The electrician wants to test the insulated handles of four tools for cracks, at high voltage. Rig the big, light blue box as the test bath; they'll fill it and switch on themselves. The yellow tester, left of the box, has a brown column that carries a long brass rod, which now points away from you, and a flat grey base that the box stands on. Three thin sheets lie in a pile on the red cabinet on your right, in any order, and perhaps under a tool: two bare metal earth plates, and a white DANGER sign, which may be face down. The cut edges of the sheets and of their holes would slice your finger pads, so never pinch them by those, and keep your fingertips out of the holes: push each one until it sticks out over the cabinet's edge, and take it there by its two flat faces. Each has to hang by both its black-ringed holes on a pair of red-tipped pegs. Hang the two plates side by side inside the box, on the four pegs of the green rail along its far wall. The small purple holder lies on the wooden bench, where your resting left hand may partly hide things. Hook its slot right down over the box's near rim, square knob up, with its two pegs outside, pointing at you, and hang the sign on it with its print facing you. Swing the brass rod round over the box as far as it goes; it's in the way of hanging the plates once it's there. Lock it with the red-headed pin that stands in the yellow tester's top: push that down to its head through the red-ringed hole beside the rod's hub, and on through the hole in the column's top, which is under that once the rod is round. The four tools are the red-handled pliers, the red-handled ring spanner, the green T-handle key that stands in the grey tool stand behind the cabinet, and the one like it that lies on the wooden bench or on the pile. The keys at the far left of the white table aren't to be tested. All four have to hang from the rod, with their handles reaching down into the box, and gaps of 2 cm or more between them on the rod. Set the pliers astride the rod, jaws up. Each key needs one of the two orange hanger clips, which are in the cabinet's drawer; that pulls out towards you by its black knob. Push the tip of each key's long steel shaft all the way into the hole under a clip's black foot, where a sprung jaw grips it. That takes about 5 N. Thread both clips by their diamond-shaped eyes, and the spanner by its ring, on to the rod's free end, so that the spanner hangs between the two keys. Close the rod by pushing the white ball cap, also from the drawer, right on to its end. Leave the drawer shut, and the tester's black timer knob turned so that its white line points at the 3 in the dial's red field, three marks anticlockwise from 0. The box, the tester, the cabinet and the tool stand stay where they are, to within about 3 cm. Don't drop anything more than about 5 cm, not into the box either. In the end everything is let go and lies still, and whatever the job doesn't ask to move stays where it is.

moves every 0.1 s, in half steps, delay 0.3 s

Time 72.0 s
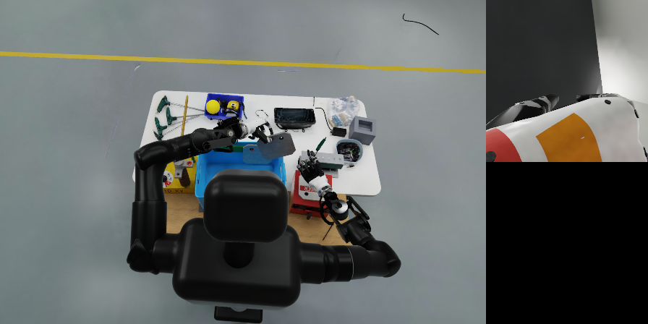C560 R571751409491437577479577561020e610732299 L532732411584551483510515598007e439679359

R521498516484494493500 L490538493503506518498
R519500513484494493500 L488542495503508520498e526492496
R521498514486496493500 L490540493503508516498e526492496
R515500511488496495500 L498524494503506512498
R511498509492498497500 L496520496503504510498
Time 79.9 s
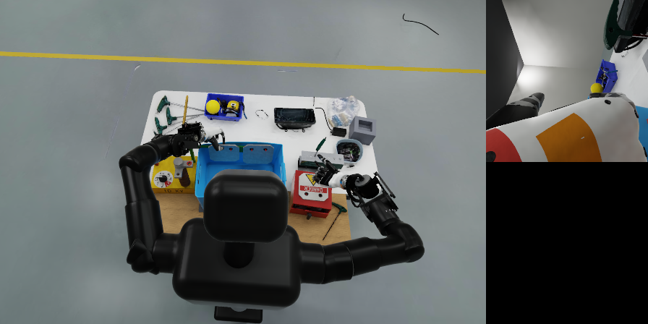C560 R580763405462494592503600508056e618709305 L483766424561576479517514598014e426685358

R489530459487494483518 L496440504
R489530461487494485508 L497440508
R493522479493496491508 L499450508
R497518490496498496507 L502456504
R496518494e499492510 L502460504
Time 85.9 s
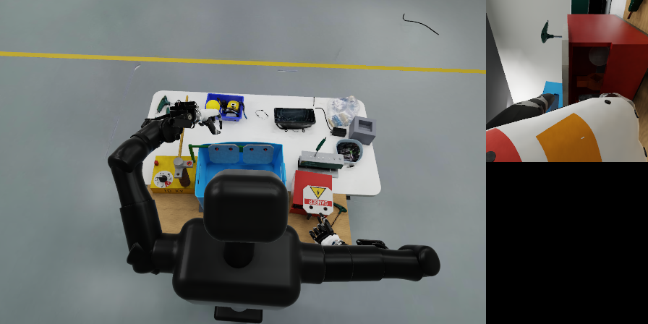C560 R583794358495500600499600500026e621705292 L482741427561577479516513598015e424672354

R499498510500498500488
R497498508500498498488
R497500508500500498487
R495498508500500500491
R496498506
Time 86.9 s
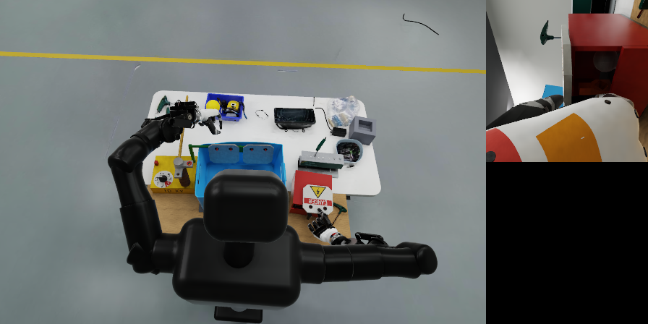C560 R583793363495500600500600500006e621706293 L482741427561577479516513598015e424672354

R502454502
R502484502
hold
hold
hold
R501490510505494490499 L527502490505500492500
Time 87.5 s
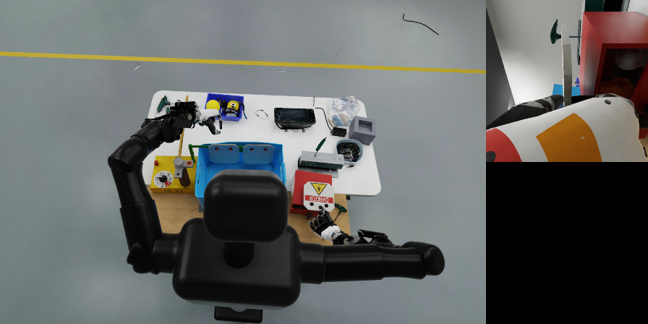C560 R582786364494500600499600500006e621700292 L482741427561577479516513598015e424672354

R501484518507488480499 L556504480507500484500
R499482520508486478499 L562506472503502482500
R497480520507486480499 L558508474503502482505
R498478522510486479499 L562508474505500480505
R500480522510486479499 L562510472505502482500
R499480520508486478499 L562510470503502482500
R498480522510486479499 L566510471505502480500
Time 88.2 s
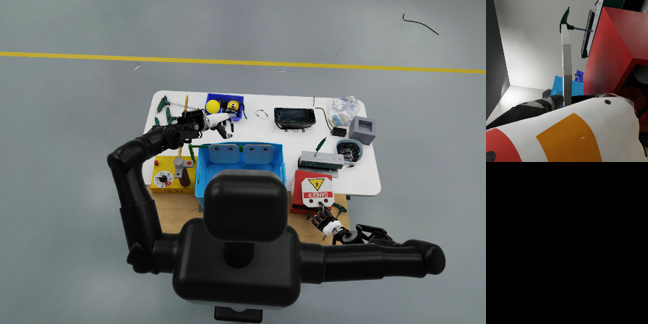C560 R582782367483496598515599507006e621698293 L495741423571568484517505598015e424674354

R498480522509488481499 L564512473505502482500
R499482520507488480499 L564512471503502484505e511538515
R496478522510486479499 L568510471503502482505e513542515
R498480522510486479499 L558518472503500482500
R499480520508486478499 L562516470503502482500
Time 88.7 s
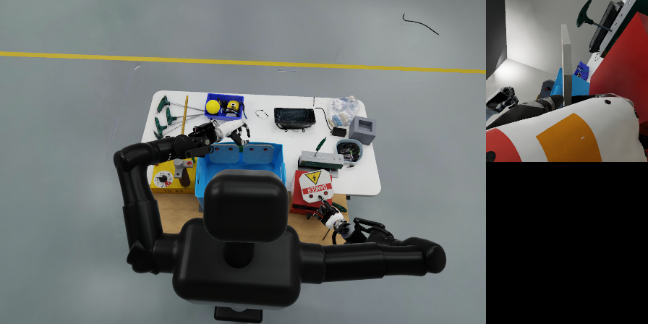C560 R581778372470494595532593516006e621697294 L512742417582556487518496598016e426679357

R499480520508486478499 L568512469505502482500
R499480520509486481499 L566512471505502482500
R496478524510484477499 L540510479501504490500
R498474528510482471499 L511508491
R498470532512480469499
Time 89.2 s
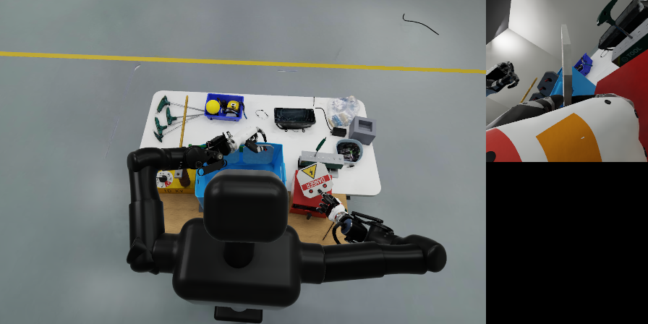C560 R581773377456494590547584528006e621696295 L528743412590542491516488598017e431687360

R496470532512480469499
R494472532514480469499
R492472531514480469499 Le492512499
R488474531512480471499 Le492512499
R484472533514478471499 L496506502
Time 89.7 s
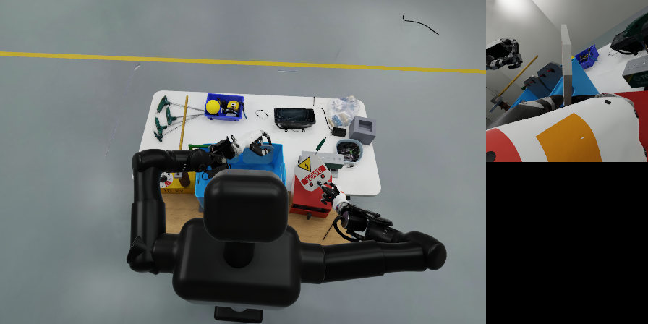C560 R580767384440500580561565546006e621695297 L531744410591540489517487598017e433690360

R481472535514478471499
R479472535514480471499 L502496500
R478472532516480471499 L502496500
R476474530516480471499
R478474528514480471499
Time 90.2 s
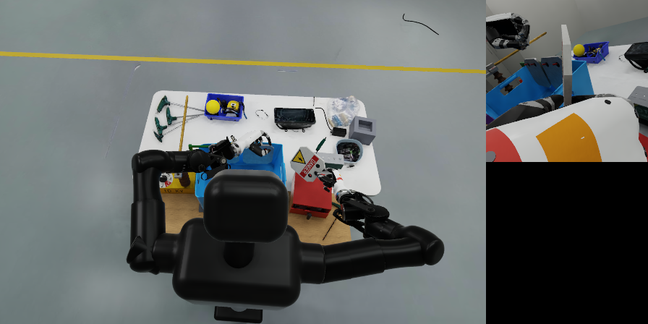C560 R576760392427510567565540565006e620695300 L531745409591540489517487598017e433691360

R478474528512480471499
R480476525512480469499
R478476520512480469499e497504510 Le494512500
R481478515512480469499e500504506 Le492512499
R483482511510480471499 L496506500
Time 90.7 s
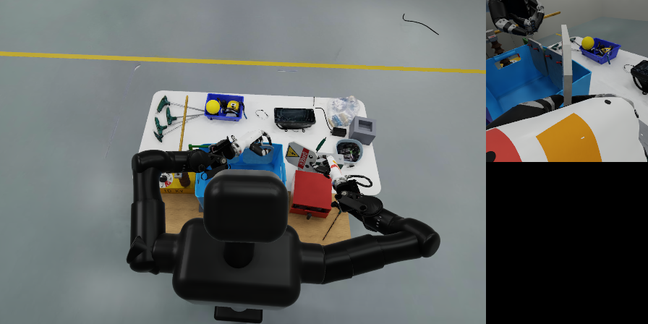C560 R571754399420524555559513580006e619694305 L531744409591540489517487598017e432692360

R485484509508482469499
R485480509510482467499
R481480507510480469499
R481480507510480469499
R485482507508482471499
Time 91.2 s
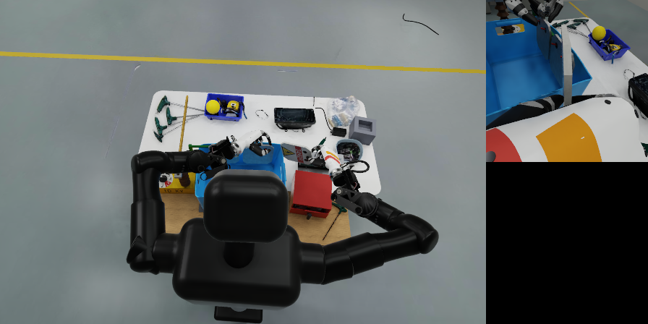C560 R567749403421543544543489589006e618693307 L531744410591540489517487598017e432693360

R486486505506486476499
R490488505505488480499e500504504
R492494501503494488499e500506500
R496498502503494490499
R492496501505490484499 Le494512500
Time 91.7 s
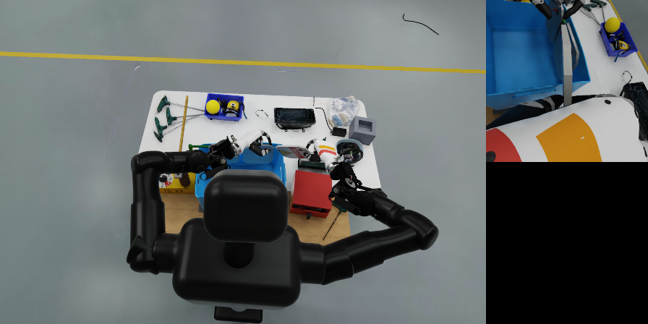C560 R563744404428560536524473593006e618691309 L531744410591540489517487598017e431693360

R492490503505490482499 Le494512500
R490490503505492484499 L498506500
R494494502503494492499
R496500500 L502496500
hold
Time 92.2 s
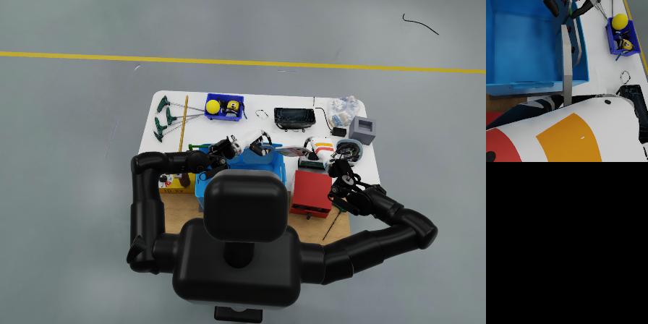C560 R562742405435568533513467593006e617691310 L531744409591540489517487598017e431694360

hold
hold
hold
L512508499
L522512498498498498500
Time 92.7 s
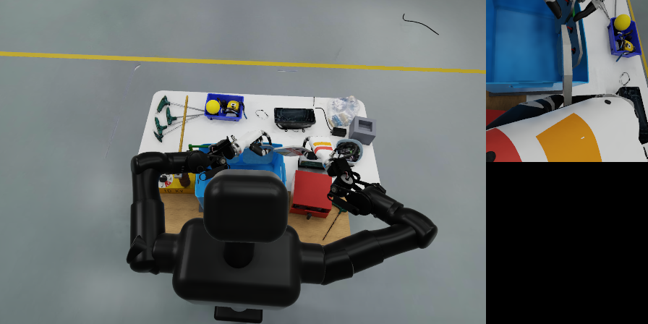C560 R561742405435569532511466594006e617691310 L531744409591540489517487598017e431695360

L523512494
L519510493
L516508497
L514508497
L512508497498500500500
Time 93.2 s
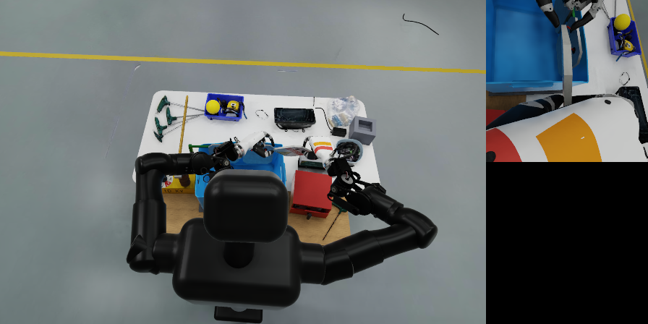C560 R561742405435569532511466594006e617691310 L534746409591539490516488598017e434697361

L512508499e506520500
L508504499e502520500
L504510498498498500489
L506504498498500500489
L508500499500500500487
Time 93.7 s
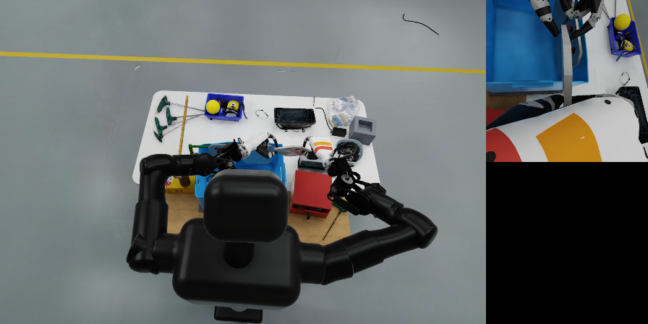C560 R561742405435569532511466594006e617691310 L538747409592539489516488598017e436699361

L506500500500500500490
L504500498
hold
hold
hold
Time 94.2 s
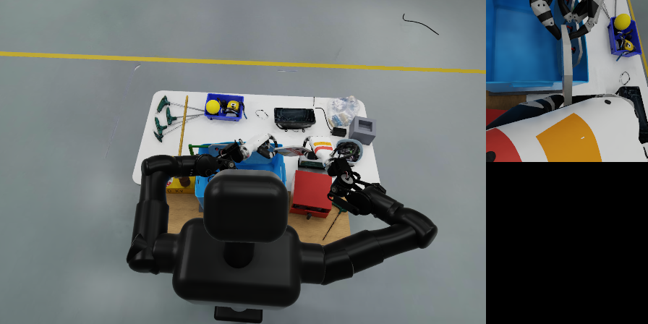C560 R561742405435569532511467594006e617691310 L538748409591539490516489598007e437700361

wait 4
R502496498500500500518
R502494496500500500518
R502494498500500500514
R506496498500502500511
R517488493500502500507
R527478490
R533474488
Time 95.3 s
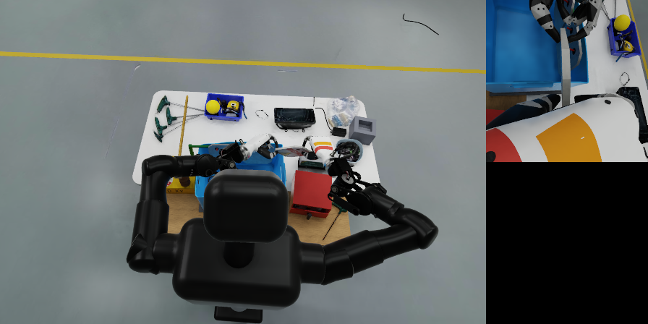C560 R561741405435569532511466594017e618690309 L539748408591539489516489598007e437700361

R533472488
R521484491
R508494499
R502502498
hold
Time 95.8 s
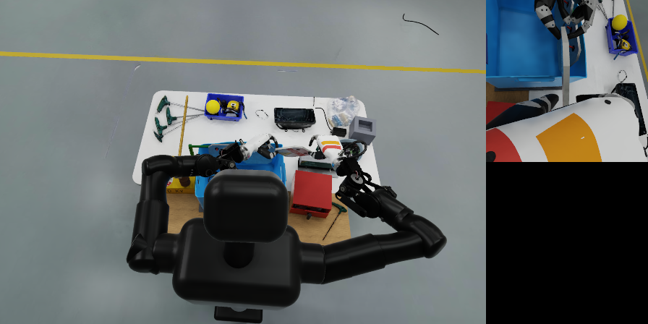C560 R567736402435569533511466594019e619687303 L539748408591539489516489598007e437700361

hold
R504502500
hold
R513500481496496500500 L490498471493500491498
R525498462492490497500 L482496443485498483498
R531496458492492497500 L477500436481498481498
R529508454490492497500 L474502438481498483498
R526520448486490499500 L473502436481498481498e445546482
R528528446484490499500 L475500436483500481498e446554476
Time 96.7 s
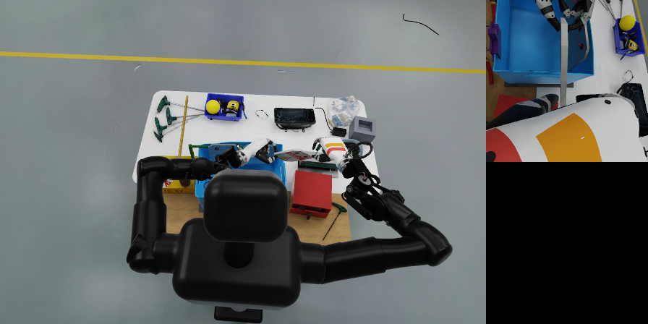C560 R570735397435571527506469595019e619685297 L537747400594531487515494599007e432702360

R530534452482494497500 L469512434479498482498
R529544456480496497500 L471508434479498482498
R525544458482496499500 L475504436481498483498
R527546458480498493500 L472508440481498481498e455564457
R529550458479500486500 L470510438481498481498e452576444
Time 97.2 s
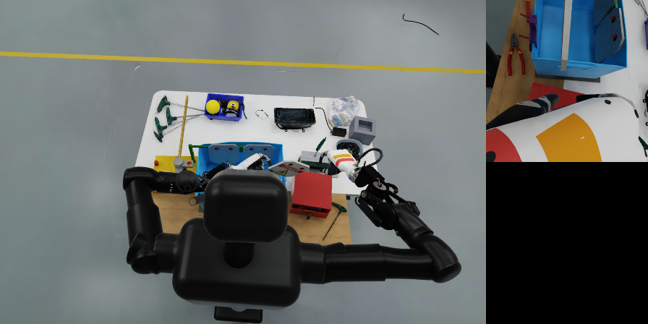C560 R576741384434574511497483598019e619682288 L531746383598512484515506599007e419712355

R527546464483500489500 L466526441479498484498
R514526479490500495500 L466528445479498480498
R504508494 L462528447480498478498
L465530453481498483498e461554425
L463534459481496483498e462552415
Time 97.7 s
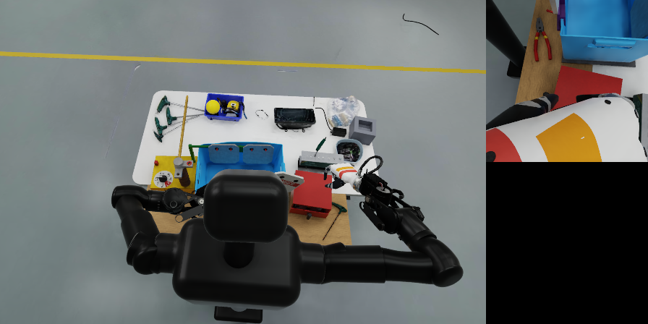C560 R582752374439579498495499600019e619681286 L525747368599492485517518597007e409725344

L457546455477496480498
L461544461481496485498
L464548467483496485498
L467556463481496481498
L476550474483496487498e496526442
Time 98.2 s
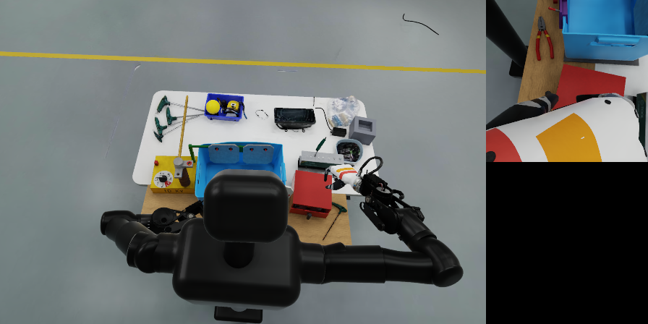C560 R582753374439579497495500600019e619681286 L516753357595472488520528594007e400736327

L491554479487494489498e512536449
L502566478487490485498
L504554478489494489498
L517548487493494491498
L526556496495490492498
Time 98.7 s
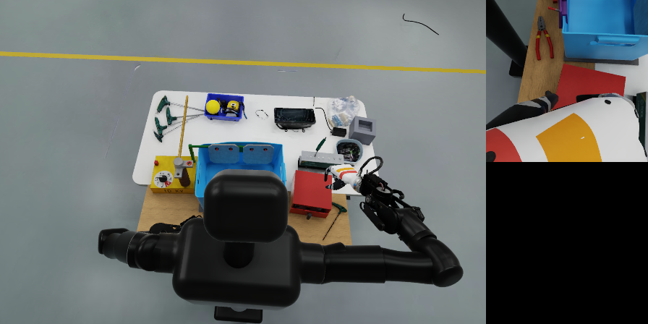C560 R582753374439579497495500600019e619681286 L510765351591458496520536591007e400742314

L531560492492490493498
L523534492494496496498e537528463
L518526495496496496498e533524462
L517532493494494496498
L521530493496496496498
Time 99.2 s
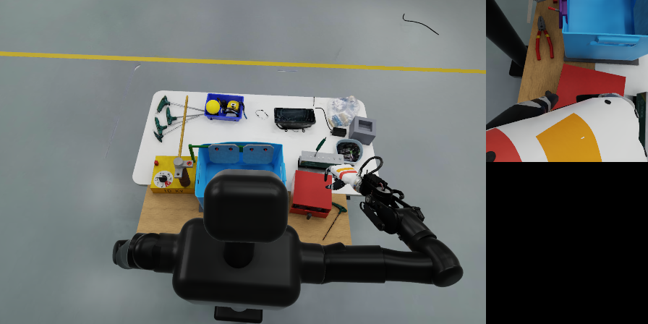C560 R582753374439579497495500600020e619681286 L514779349588453505516539591007e409751308

L516522499
L514518499498496498498e528514476
L512514499e524512472
L511514493
L508512497496498498498
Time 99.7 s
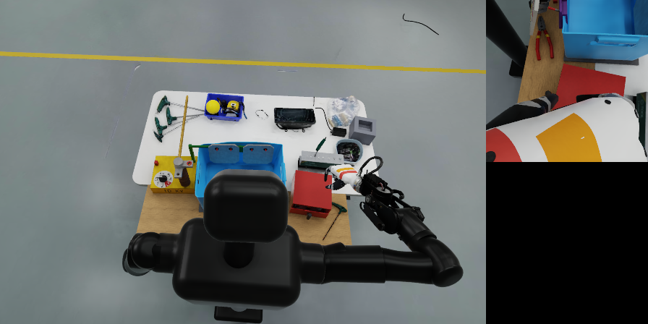C560 R582753374439579497495500600020e619681286 L517786349587451508514540591007e416755303

L508510499
L508510499
L506508498498498498498e519506481
L504502498e515504481
L507502492
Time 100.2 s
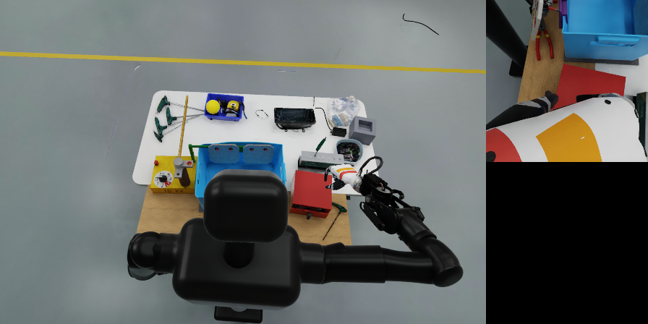C560 R582753374439579497495500600020e619681286 L519789349586451511513541590007e421757300

L504500496
hold
hold
hold
L501500508500500498498
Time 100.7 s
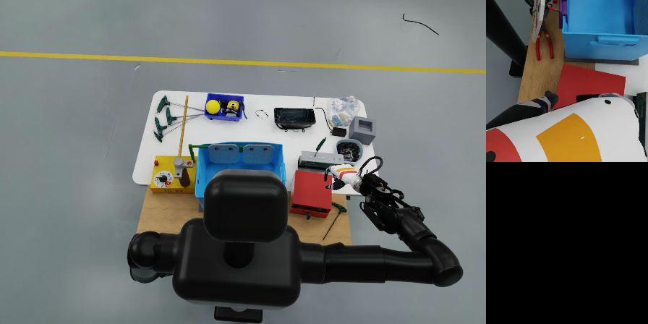C560 R582753374439579497495500600020e619681286 L519790349586450512512542590007e423757298

L501502518498500496498
L500498522
L501498518
L499502516
L499504514
L499504514e510502497
L499502516e512504495
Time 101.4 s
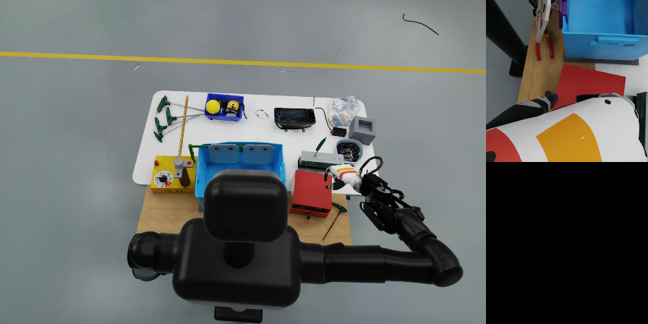C560 R582753374439579497495500600020e619681286 L519790352585449512513542590007e424758299

L501504510
L502502504
hold
hold
hold
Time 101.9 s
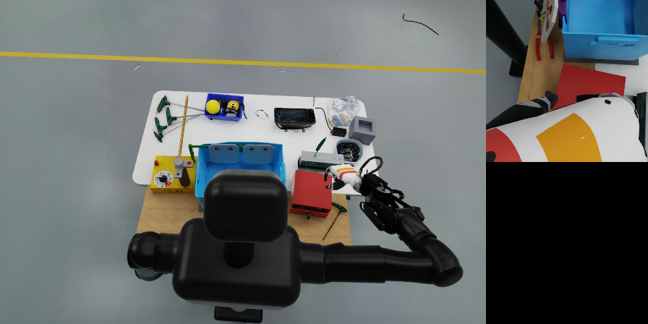C560 R582753374439579497495500600020e619681286 L519791355585449512513542590007e426758300

hold
L498502500500500500514
L496504498500500500514
L496502500500500500512
L498504500500500500509
L472518496500500500506
L446532492
L454530495
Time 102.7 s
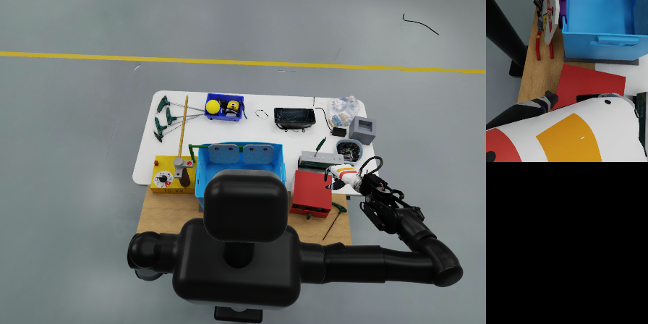C560 R582753374439579497495500600020e619681286 L519791355585448512513542590013e425758300

L450520492501502510506
L437510487505504514506e454484477
L425516486507504517505e448480472
L427512479505506518508
L425504480506506523508
